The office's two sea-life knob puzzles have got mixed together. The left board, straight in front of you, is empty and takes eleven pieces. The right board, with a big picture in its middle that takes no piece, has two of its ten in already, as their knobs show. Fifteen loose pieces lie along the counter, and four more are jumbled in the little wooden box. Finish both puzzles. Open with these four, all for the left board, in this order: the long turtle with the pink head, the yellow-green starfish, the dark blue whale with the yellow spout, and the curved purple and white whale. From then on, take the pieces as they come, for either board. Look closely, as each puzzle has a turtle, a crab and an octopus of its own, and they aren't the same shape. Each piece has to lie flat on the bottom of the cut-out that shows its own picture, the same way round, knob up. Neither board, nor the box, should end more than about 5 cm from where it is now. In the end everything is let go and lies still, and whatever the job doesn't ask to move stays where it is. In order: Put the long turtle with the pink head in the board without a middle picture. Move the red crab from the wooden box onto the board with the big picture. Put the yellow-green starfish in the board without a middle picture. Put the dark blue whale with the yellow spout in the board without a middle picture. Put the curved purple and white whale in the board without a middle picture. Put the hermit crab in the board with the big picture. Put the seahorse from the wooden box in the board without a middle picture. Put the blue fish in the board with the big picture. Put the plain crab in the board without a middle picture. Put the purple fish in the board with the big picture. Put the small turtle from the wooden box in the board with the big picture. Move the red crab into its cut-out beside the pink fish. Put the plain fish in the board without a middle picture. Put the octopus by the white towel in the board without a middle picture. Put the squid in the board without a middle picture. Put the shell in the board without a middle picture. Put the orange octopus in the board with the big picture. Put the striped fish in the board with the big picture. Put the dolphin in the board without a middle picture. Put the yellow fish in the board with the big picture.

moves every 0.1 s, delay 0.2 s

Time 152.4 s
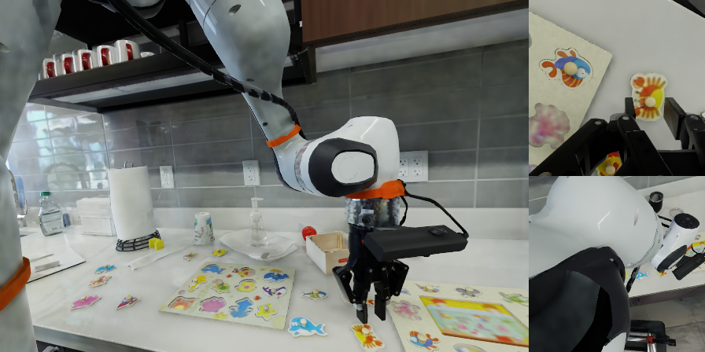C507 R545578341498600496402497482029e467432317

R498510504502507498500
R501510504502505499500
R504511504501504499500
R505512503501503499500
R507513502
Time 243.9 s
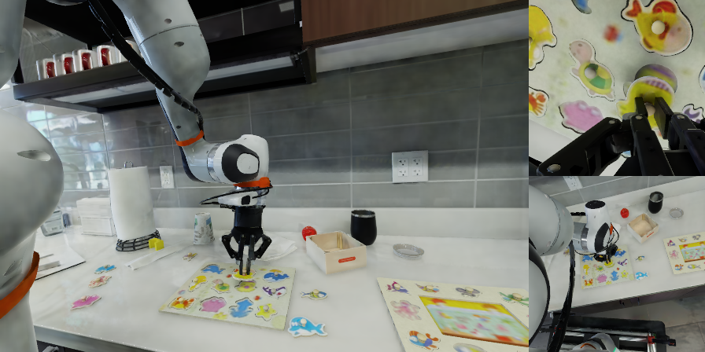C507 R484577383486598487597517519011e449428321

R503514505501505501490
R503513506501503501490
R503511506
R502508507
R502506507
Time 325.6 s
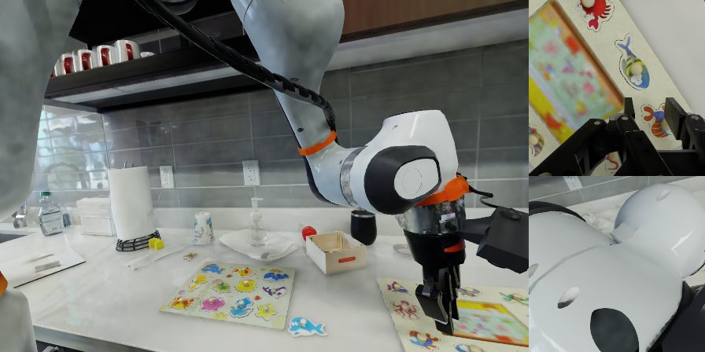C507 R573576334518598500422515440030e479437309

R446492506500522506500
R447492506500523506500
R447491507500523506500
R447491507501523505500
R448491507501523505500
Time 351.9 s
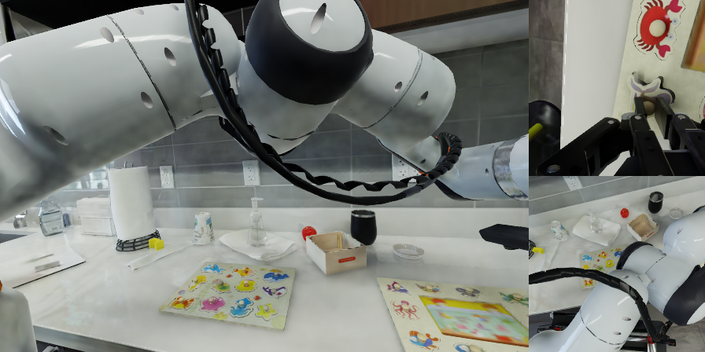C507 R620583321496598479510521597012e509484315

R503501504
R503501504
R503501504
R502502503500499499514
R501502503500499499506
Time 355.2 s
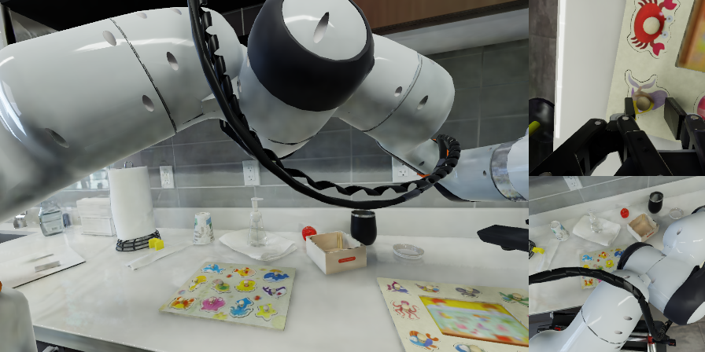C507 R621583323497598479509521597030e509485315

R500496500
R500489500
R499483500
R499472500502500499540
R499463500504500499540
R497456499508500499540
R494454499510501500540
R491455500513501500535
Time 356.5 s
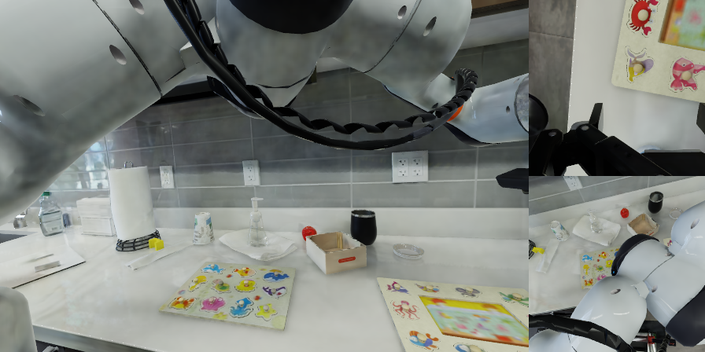C507 R624558323500600494509506599083e506470310

R491502502
R492504503
R494503502
R495502501
R497501500
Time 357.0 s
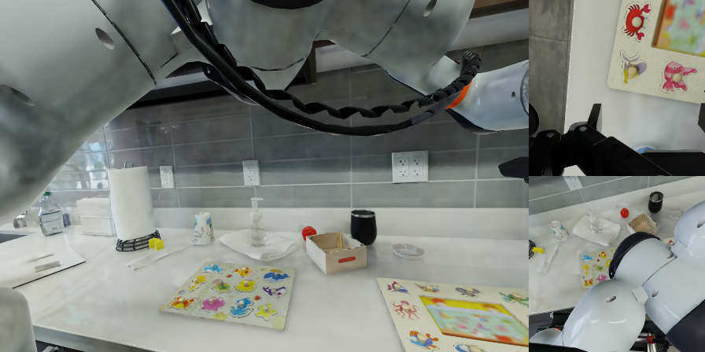C507 R622555323499600499508502600084e505466309

hold
hold
hold
hold
hold
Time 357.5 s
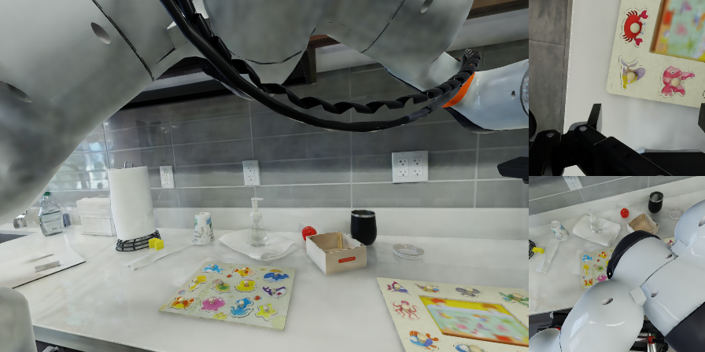C507 R621556323499600500509500600084e504465309

hold
hold
hold
hold
hold
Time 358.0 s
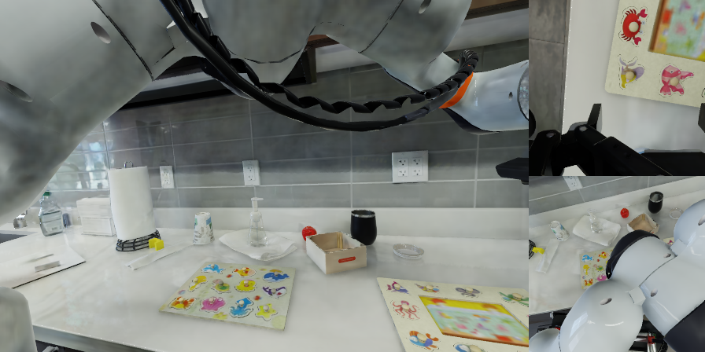C507 R621556324499600500509500600084e504465309

hold
hold
hold
hold
hold
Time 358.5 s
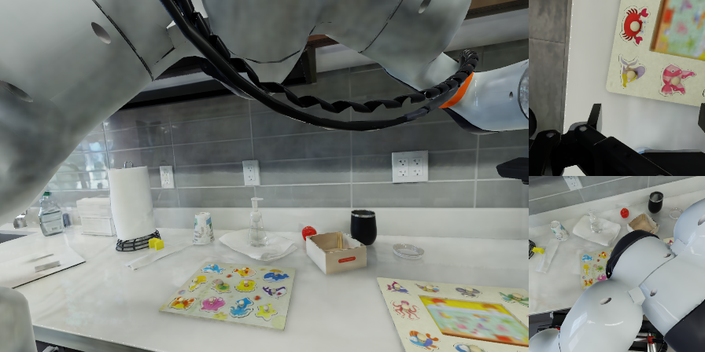C507 R621556323499600500509500600084e504465309

hold
hold
hold
hold
hold
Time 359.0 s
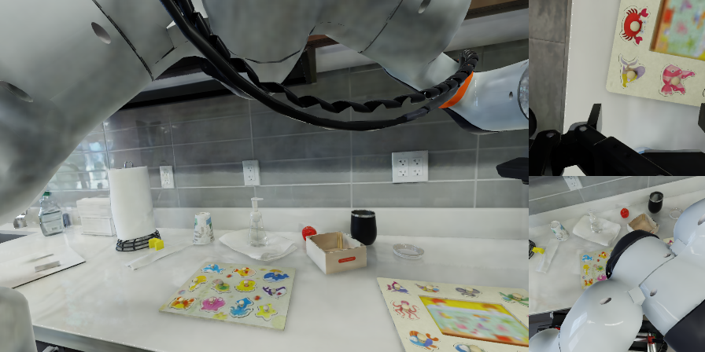C507 R621556323499600500509500600084e504465309

done
